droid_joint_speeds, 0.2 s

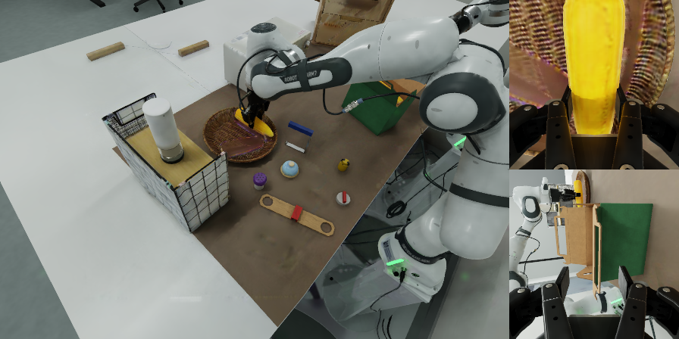R joints 18 -41 -38 -158 52 115 -24, 368 -276 240, 22 91 -34, -8 -33 -94, 56. L joints 1 26 1 -94 -2 120 3, 670 433 67, -1 0 -100, 4 -100 0, 44. Camera 241 956 716, 35 -45 -82, -73 -68 6

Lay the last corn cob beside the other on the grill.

[0.00, 0.00, 0.00, 0.00, 0.00, 0.00, 0.00, 0.36, -0.11, -0.36, -0.03, -0.02, 0.01, -0.34, -0.07, 0.96]
